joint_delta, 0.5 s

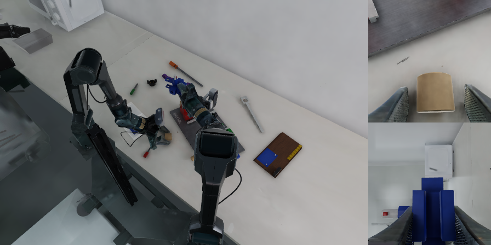R joints 33 112 -54 -45 -62 117, 323 82 223, 30 95 -1, 0 -1 -100, 34. L joints -43 104 -16 -3 -37 -1, 216 76 18, 49 -49 -72, -68 -73 3, 55. Camera -153 -356 907, 44 39 -81, 67 -75 0

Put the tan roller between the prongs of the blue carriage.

R500500500500500500466 L506506499511490497501
